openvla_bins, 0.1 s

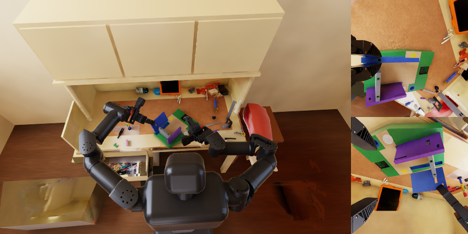R 72 47 1271, -41 -26 87, -31 -86 -41, 94. L -158 40 1322, 61 27 74, 68 31 -67, 12. Camera 1249, -1 -55 -83

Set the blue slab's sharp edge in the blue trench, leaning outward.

128 128 128 128 128 128 255 128 130 130 128 128 128 0
